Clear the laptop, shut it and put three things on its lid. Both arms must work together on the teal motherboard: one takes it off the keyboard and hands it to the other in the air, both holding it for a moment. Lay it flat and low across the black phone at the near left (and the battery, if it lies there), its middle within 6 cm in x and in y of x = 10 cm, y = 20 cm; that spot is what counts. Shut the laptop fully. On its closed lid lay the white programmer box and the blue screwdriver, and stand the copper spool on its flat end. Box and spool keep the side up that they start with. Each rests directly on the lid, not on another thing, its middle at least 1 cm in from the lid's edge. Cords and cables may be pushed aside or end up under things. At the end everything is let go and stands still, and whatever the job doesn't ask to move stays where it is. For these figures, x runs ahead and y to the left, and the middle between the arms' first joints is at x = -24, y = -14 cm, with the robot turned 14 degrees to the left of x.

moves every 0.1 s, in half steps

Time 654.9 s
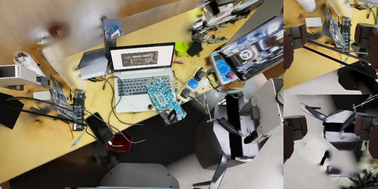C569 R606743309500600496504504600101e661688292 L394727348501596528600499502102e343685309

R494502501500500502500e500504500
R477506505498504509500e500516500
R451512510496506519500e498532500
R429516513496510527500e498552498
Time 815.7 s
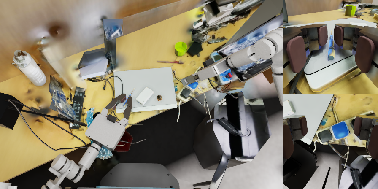C569 R563767377471593524586514550101e643710302 L483799363546516587589500453027e372773209

hold
hold
hold
hold
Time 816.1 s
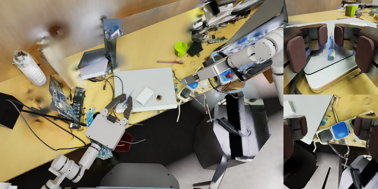C569 R563767377471593524586514550101e643710302 L483799363546516587589500453028e372773209

L500500500500500500505
hold
hold
hold
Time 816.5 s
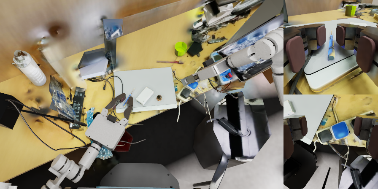C569 R563767377471593524586514550101e643710302 L483799363546516587589500453031e372773209

hold
hold
hold
hold
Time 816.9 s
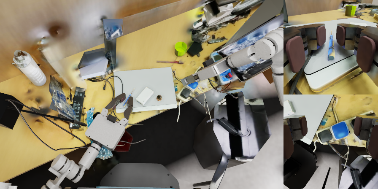C569 R563767377471593524586514550101e643710302 L483799363546516587589500453029e372773209

hold
hold
L500500500500500500505
hold
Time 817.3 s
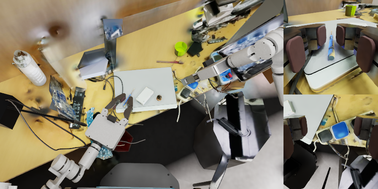C569 R563767377471593524586514550101e643710302 L483799363546516587589500453027e372773209

hold
L500500500500500500505
hold
hold
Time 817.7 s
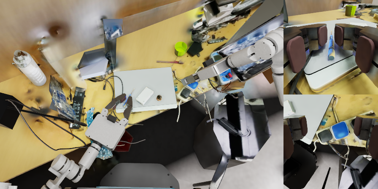C569 R563767377471593524586514550101e643710302 L483799363546516587589500453026e372773209

hold
hold
hold
hold
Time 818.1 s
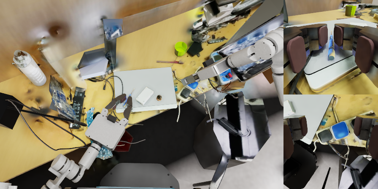C569 R563767377471593524586514550101e643710302 L483799363546516587589500453028e372773209

L500500500500500500505
hold
hold
hold
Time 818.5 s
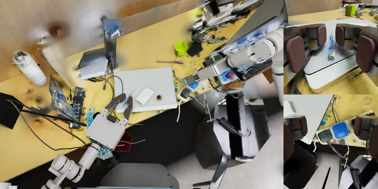C569 R563767377471593524586514550101e643710302 L483799363546516587589500453030e372773209

hold
hold
hold
L500500500500500500505
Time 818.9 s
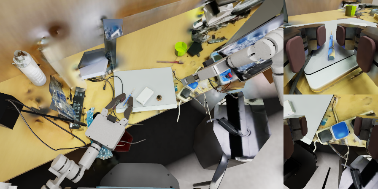C569 R563767377471593524586514550101e643710302 L483799363546516587589500453031e372773209

hold
hold
hold
hold
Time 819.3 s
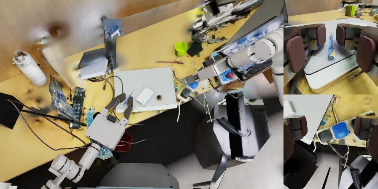C569 R563767377471593524586514550101e643710302 L483799363546516587589500453030e372773209

hold
hold
L500500500500500500505
hold
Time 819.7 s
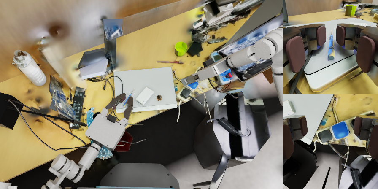C569 R563767377471593524586514550101e643710302 L483799363546516587589500453027e372773209

hold
hold
hold
hold
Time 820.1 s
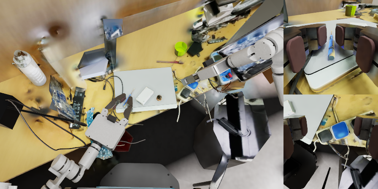C569 R563767377471593524586514550101e643710302 L483799363546516587589500453025e372773209

hold
L500500500500500500505
hold
hold
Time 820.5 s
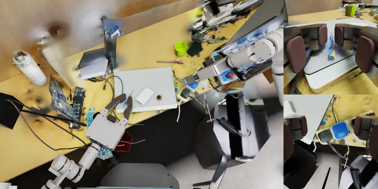C569 R563767377471593524586514550101e643710302 L483799363546516587589500453025e372773209

hold
hold
hold
hold
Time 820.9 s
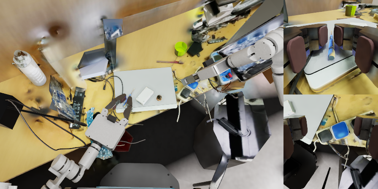C569 R563767377471593524586514550101e643710302 L483799363546516587589500453026e372773209

hold
hold
hold
hold
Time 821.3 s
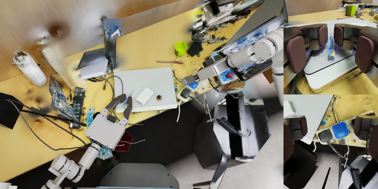C569 R563767377471593524586514550101e643710302 L483799363546516587589500453027e372773209

L500500500500500500506
hold
hold
hold
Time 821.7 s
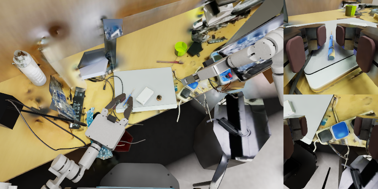C569 R563767377471593524586514550101e643710302 L483799363546516587589500453030e372773209

hold
hold
hold
L500500500500500500506
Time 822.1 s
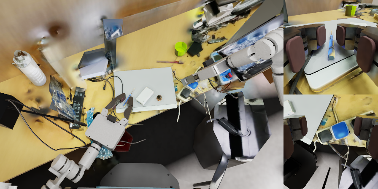C569 R563767377471593524586514550101e643710302 L483799363546516587589500453031e372773209

hold
hold
hold
hold
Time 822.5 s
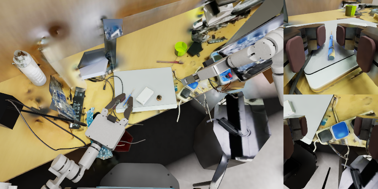C569 R563767377471593524586514550101e643710302 L483799363546516587589500453028e372773209

hold
hold
hold
hold
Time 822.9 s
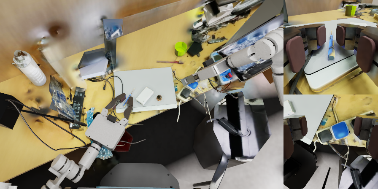C569 R563767377471593524586514550101e643710302 L483799363546516587589500453027e372773209

hold
L500492500502500500505
L500484500
L500478500504500499500
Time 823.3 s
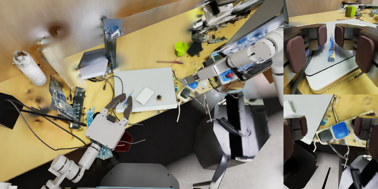C569 R563767377471593524586514550101e643710302 L483798363546515587589500454027e372773209

L500472498505500497505
L497474495505500497506
L497474495505500497500
L493482487504500497512
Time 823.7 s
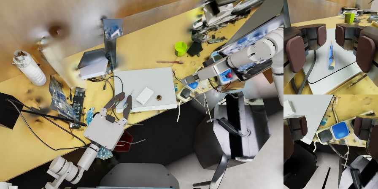C569 R563767377471593524586514550101e643710302 L482792361546511588588500453034e373772205

L489492478504500499516
L488496474
L488498474502500498500
L491496475
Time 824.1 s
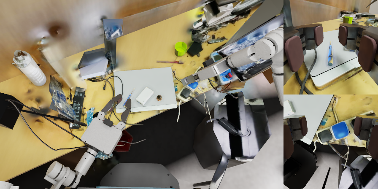C569 R563767377471593524586514550101e643710302 L480790356547508588588500453040e374770198

L488500484
L492500481502500500513
L491498477502500500511
L487502476500500498500
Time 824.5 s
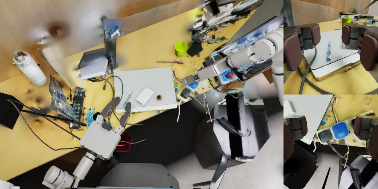C569 R563767377471593524586514550101e643710302 L478790352547507588588499453053e375767192

L486500474502500498500
L488500474
L490502482
L492502479502502500513
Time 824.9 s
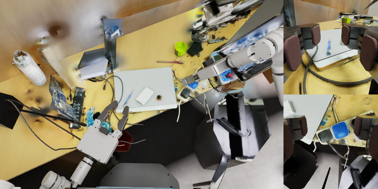C569 R563767377471593524586514550101e643710302 L476789347547505588588499453056e376764185

L491498475502502500511
L486502474
L488498474502500500500
L490498473
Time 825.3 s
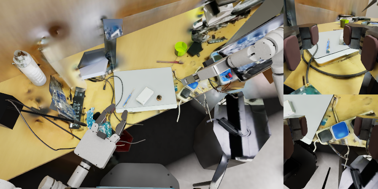C569 R563767377471593524586514550101e643710302 L474788342548504588588499452060e376760180

L490504482
L494500481502500500512
L493500475502500500510
L490504471
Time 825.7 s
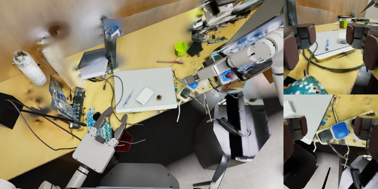C569 R563767377471593524586514550101e643710302 L472788337548502588588500452071e378756174

L490502473
L492500473500502500500
L494500481
L494502481500500500510
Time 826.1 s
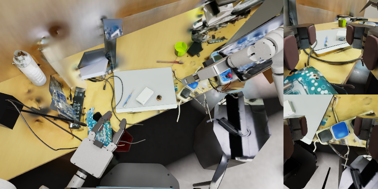C569 R563767377471593524586514550101e643710302 L471789332549503587587500451073e378753170

L495500475502500500508
L494502471
L494502473
L494500473500502500500
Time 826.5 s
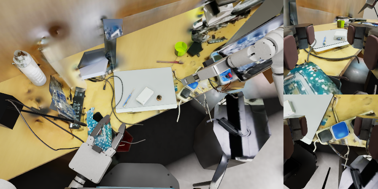C569 R563767377471593524586514550101e643710302 L470788326549501587587500451076e379749166

L496502478
L496502478500502500509e514482481
L497500474500502500506e517476476
L494502473
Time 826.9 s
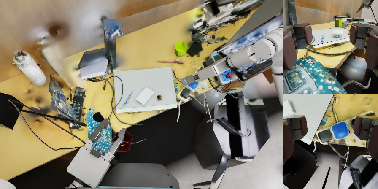C569 R563767377471593524586514550101e643710302 L469788321550501586586500450084e381745162

L496502472
L496502472
L496502480
L498502480498502500507
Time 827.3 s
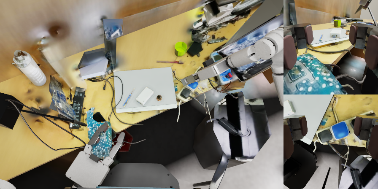C569 R563767377471593524586514550101e643710302 L468788316550501586586500450086e382741159

L499500474498502500507
L496504470e514476481
L496502472e521476481
L496502472
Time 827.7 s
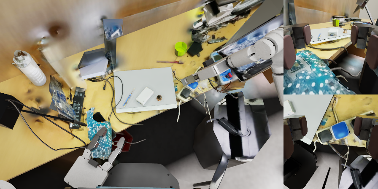C569 R563767377471593524586514550101e643710302 L468788310551502586586500449089e383736155

L498502480500502500500
L498502480500502500507
L497502474500502500508e515478485
L498502470e519474482
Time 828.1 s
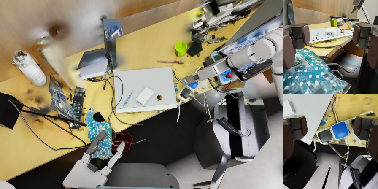C569 R563767377471593524586514550101e643710302 L468788305552501585585500448096e384733153

L496502472
L496502472
L497502478498502500500
L500504480498502500505
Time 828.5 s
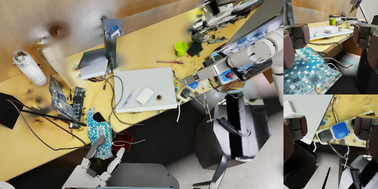C569 R563767377471593524586514550101e643710302 L467788300553502585585500447097e386729151

L499504474498502502505e518480488
L498504472e522478487
L498504472
L501506473500502500500
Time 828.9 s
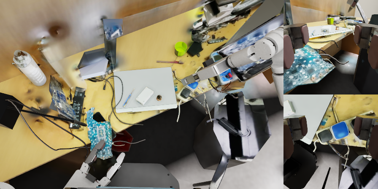C569 R563767377471593524586514550101e643710302 L467788294554503584584500446099e388725149

L500504480
L500506480498504500500
L503508475
L503506475498504502500e519484492
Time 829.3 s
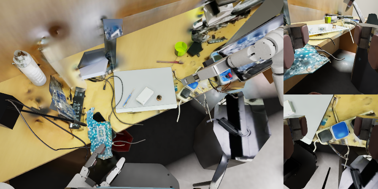C569 R563767377471593524586514550101e643710302 L468790289556504583583500444100e387723148

L503508477e519484492
L502508481
L503504483498502500500
L501504485
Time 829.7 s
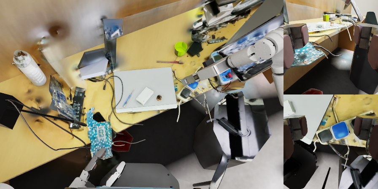C569 R563767377471593524586514550101e643710302 L468791285557505582582500443100e389720147

L503504487
L503506487498502500500
L501506487
L502502489500502502500e514494497
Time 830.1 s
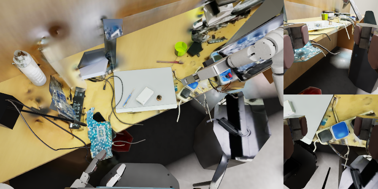C569 R563767377471593524586514550101e643710302 L469792283558506581581500442100e388719146

L502504489e516494497
L501504494498502500500
L503502493
L502502491
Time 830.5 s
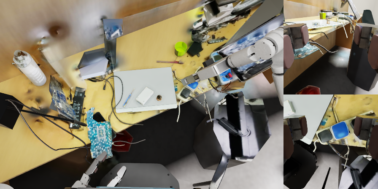C569 R563767377471593524586514550101e643710302 L469793281559507580581500441100e389718146

L501502494
L501504494
L501504494
L501502496500502500500
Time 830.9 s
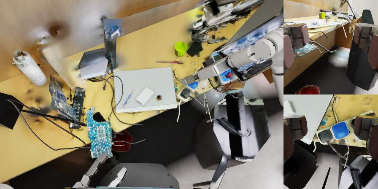C569 R563767377471593524586514550101e643710302 L469793280560507580580500440100e390718146

L501502496
L501502496e516494497
L501502496e518494496
L500502498498500502500
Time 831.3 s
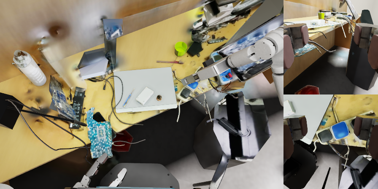C569 R563767377471593524586514550101e643710302 L470793279560507580580500440100e391718146

L499502496
L501500496
L501500496
L501502496
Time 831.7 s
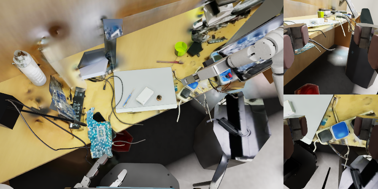C569 R563767377471593524586514550101e643710302 L470794278560508579580500439100e391717145

L501502496
L499502496500502500500
L500502498
Le508500500
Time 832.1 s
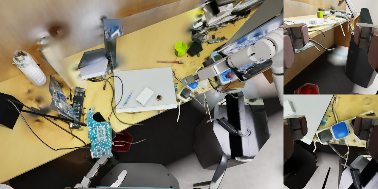C569 R563767377471593524586514550101e643710302 L470794277561508579579500439100e391717145

Le510498500
hold
hold
hold
L500500500500500500473
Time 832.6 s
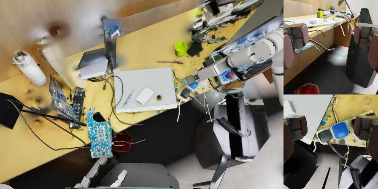C569 R563767377471593524586514550101e643710302 L470794277561508579579500439085e391717145

L500502500500500500473
L500506500500500500469
L500510500500500500473
L500518502500500500489
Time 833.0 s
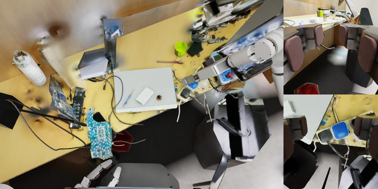C569 R563767377471593524586514550101e643710302 L470796277561508579579500439036e392718146

L500524502500500500486
L503524505
L502526510
L497518517
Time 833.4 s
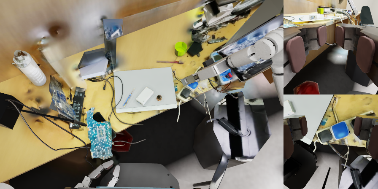C569 R563767377471593524586514550101e643710302 L470801278561508579579500439027e392722148

L493508524e506518509
L491502524e504514507
L488500523
L490500520
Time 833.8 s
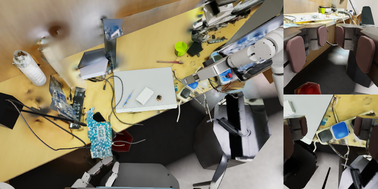C569 R563767377471593524586514550101e643710302 L468802283561508579579500439027e392725149

L488500521
L488500521
L488500521
L488500521
